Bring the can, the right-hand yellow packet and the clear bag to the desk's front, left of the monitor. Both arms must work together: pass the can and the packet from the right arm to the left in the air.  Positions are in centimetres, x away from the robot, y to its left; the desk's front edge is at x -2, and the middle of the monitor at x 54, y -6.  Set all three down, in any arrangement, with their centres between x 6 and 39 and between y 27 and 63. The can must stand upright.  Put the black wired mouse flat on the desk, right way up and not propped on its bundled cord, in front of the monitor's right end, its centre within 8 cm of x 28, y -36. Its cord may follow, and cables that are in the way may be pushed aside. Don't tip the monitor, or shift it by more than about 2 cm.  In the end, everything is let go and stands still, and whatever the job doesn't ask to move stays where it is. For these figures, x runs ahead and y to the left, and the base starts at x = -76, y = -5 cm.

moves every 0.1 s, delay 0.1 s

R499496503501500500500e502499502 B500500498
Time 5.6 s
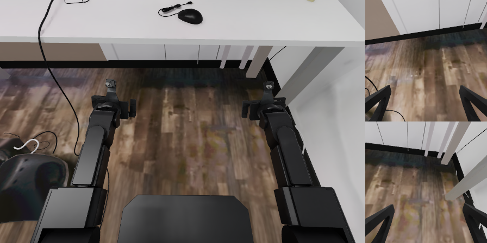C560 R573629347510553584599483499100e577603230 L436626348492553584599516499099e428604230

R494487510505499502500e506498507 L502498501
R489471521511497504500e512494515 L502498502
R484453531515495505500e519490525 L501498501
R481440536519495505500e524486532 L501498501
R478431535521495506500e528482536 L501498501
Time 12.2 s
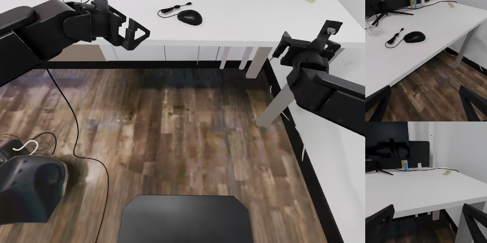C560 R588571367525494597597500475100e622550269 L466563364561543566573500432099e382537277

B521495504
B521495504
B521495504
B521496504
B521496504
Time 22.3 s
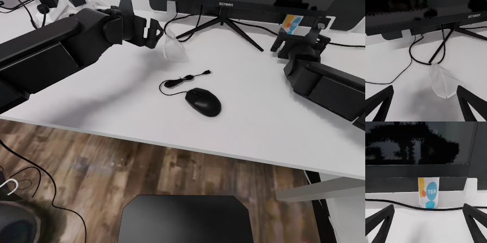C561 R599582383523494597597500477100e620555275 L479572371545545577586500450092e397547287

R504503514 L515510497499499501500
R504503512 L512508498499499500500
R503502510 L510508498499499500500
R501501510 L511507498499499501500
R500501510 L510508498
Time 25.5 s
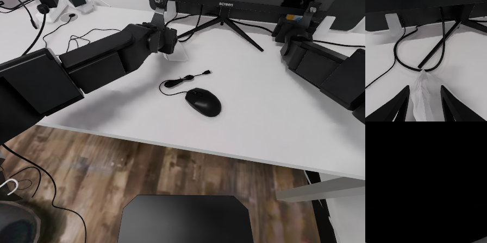C561 R606583406524494597597500476079e604552291 L493586381538549579590499457045e415555297

R499501500500500500492 L499494504502500499492
R499501500500500500492 L499494504502500499492
R499501500500499500485 L499494504501500499485
R499501500500500500485 L499495503501500500485
R501501500499500500485 L499495503501500500485
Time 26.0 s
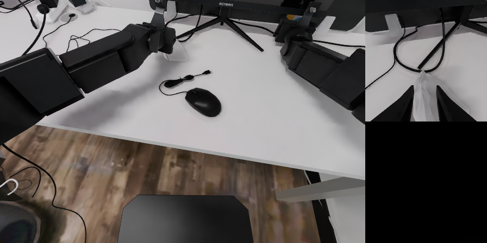C561 R605584407524494597597500476062e604552292 L493586381538548579590499457028e415555297

R500501500500500500485 L499497501501500500486
R500499500500500500485 L499499501501500500488
R500501500499500500492 L499500500500500500490
R500500500500500500492 L499501500500500500492
R500499500500500500492 L499501500500500500494
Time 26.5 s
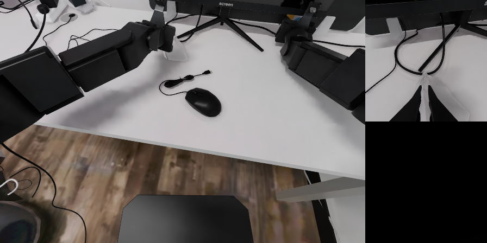C561 R605584406524494597597500476053e605552291 L493584382539547579590499457008e415554297

L498500500500499500495
L498500500500499500495
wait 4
R508497497 L499495498
R515494494 L497489497
R526493490 L494483495
R535495488 L491476494
R539497487 L484474494
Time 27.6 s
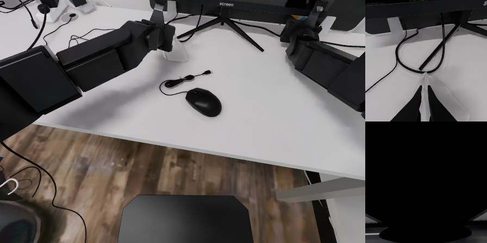C561 R611583404524495597597500476053e608551289 L492583380538548579590499457007e414554297

R539499487 L480473494
R524498492 L485481496
R528498491 L482485497
R532499490 L480488496
R531498490 L481490497
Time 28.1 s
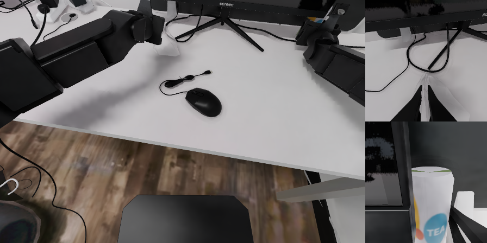C561 R622582400521495598598500479053e615549284 L485576379538548579590500457007e407550294

R531493479501504500490 L478492499
R519488470 L480494497
R506486476 L480495497
R496484476 L477496499
R488484473 L481496497
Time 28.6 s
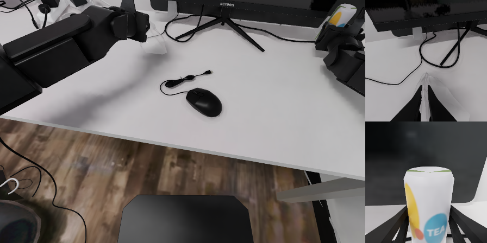C561 R634580389526495596596498474053e625547274 L475575378538548579590500457007e400547290

R483479474502496502490 L480496497
R484478474502494501490 L476498497
R479479474502492501490 L479499497
R476481475502492502490 L480499497
R469484481501489502490 L477498498
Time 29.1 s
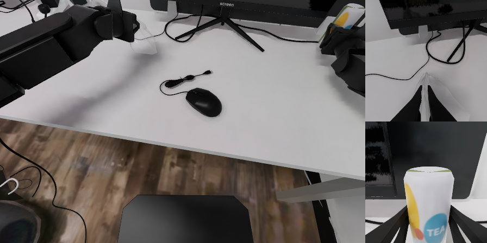C561 R625573376518495598598499482053e634543263 L466574378538548579590500456007e394546285

R462485487501485501490 L477498498
R463485489502486501490 L476500498
R466487489502486500490 L475500498
R464486489502485500490 L475500498
R468487490501487500490 L475499499
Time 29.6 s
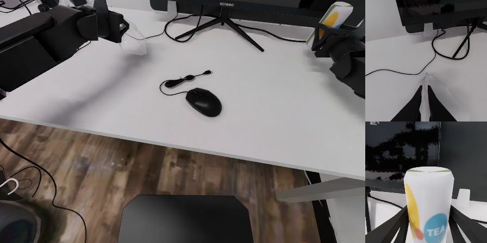C561 R609571372497496600600501503053e636540258 L459573376540547579589500455007e389544281

R467484491502486500490 L473501500
R465482491503485500490 L472501501
R468482492502487500490 L471501501
R468483491502487500490 L470501501
R465482491503486500490 L471501500
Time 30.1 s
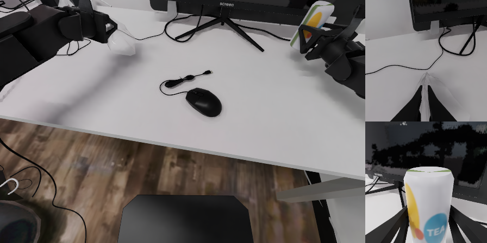C561 R592568368473497596596501527053e637538258 L450573376540547578589500455007e385542277

R467483491502487500490 L472502500
R466484491502486501490 L471501500
R463483491503485501490 L471500500
R466484492502487500490 L471501500
R462484492502486501490 L472502500
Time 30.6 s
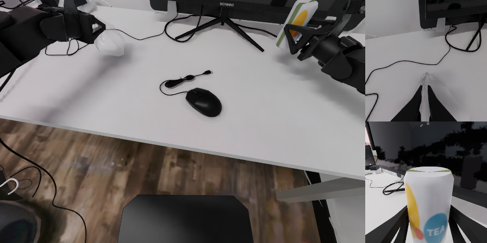C561 R577565363452497588588501548053e637537259 L441573375540547578589500454007e382540273

R458483491503484501490 L474504500
R461485492502485501490 L475504500
R463485493502486501490 L475506501
R464485493502486501490 L477507501
R466486494502487501490 L479508501
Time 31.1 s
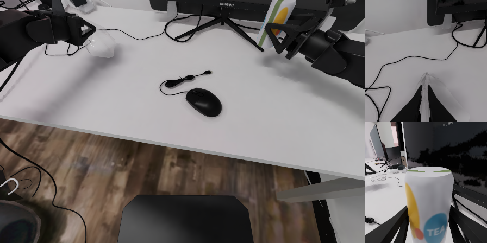C561 R559561358431497572572501569053e634536264 L434575375540547578589500455007e380538270

R466486495502487501490 L481509501
R467487495502487501490 L481510501
R469487496502488501490 L482510500
R470488496502488501490 L484510500
R474489497502490500490 L486509500
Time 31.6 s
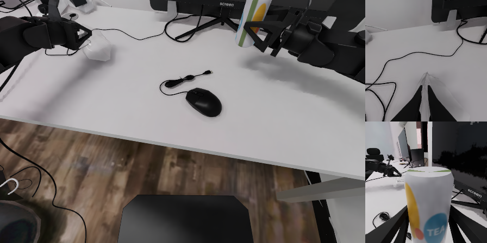C561 R542557354416495554554502584053e630537271 L429579376540547579589499455007e379539269

R478490499502492500490 L487509500
R482490499502493501490 L489508500
R487491500501495501490 L490507500
R489492501501496500490 L492507499
R491492501501496500490 L492507499
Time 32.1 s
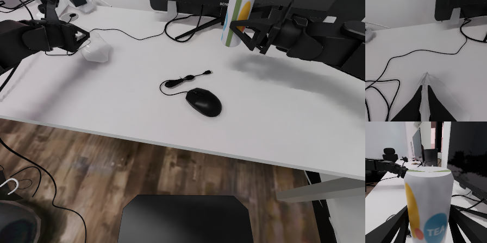C561 R532556352409496542542501591053e626537277 L427580376540547579590499456007e379539269

R491491501502497501490 L492507499
R491492501502498501490 L492506500
R492493500501497501490 L493506500
R491493500501496501490 L494507500
R493492502501498501490 L494507499
